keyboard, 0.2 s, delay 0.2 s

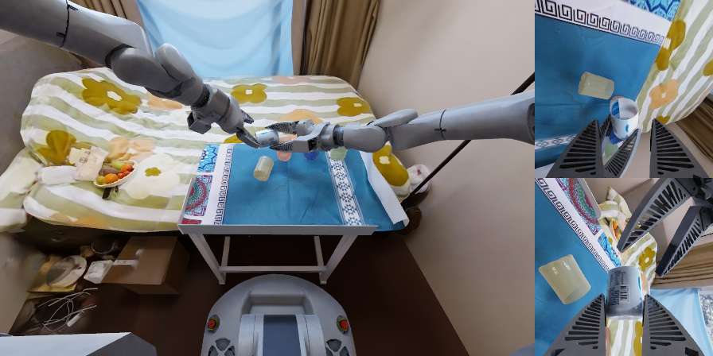R 9 491 605, -78 40 49, -18 -89 43, 63. L -51 448 575, 46 78 43, -27 -34 90, 86. Base. Head 0 51. Camera 631, -1 76 65, 100 1 0

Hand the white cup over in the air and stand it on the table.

R> x4 L> d3 f6 w1
